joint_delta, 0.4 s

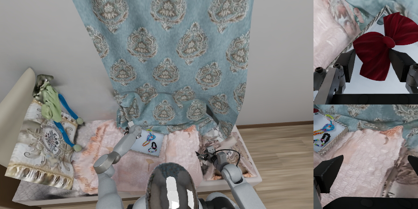R joints -105 43 56 128 47 -34 -8, 413 -315 275, 77 25 -58, 30 -95 -2, 98. L joints 7 -71 38 -49 -103 22 -55, 708 223 69, 47 20 -86, 42 -91 2, 52. Camera -69 42 1345, 66 -4 -75, -7 -100 0

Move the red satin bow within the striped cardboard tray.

L510490505528510484530493
